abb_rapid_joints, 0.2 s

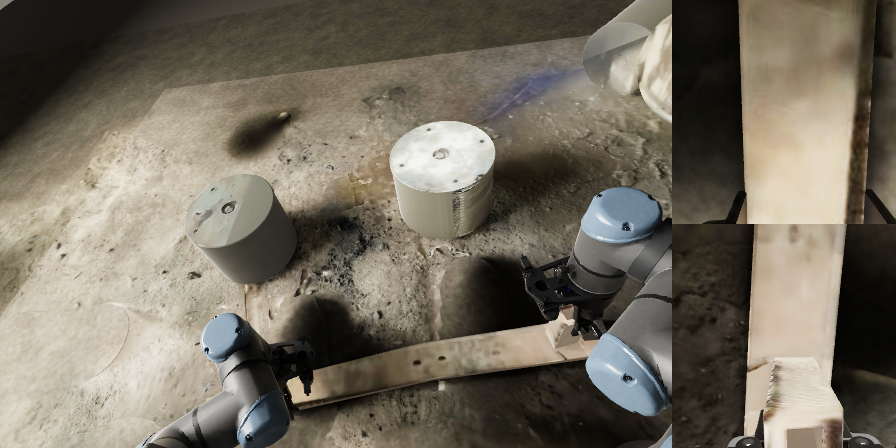R joints -59 -60 -148 -62 90 -59, 266 -300 91, -1 0 -100, 100 -1 -1, 39. L joints -70 -80 -153 -37 90 109, 288 262 13, -1 -1 -100, -100 0 1, 71. Camera -2 0 848, 65 9 -76, -15 -96 -24
T_ROB_R: MoveAbsJ [-59.0,-60.3,-148.4,-62.0,90.2,-58.7], vmax, fine, tool0;
T_ROB_R: g_MoveTo 39.1;
T_ROB_L: MoveAbsJ [-70.4,-80.4,-153.5,-36.6,89.7,109.1], vmax, fine, tool0;
T_ROB_L: g_MoveTo 71.3;

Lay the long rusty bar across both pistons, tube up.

T_ROB_R: MoveAbsJ [-59.1,-60.1,-147.6,-62.6,90.2,-58.8], vmax, fine, tool0;
T_ROB_R: g_MoveTo 26.1;
T_ROB_L: MoveAbsJ [-70.4,-79.7,-153.0,-37.3,89.8,109.0], vmax, fine, tool0;
T_ROB_L: g_MoveTo 55.5;
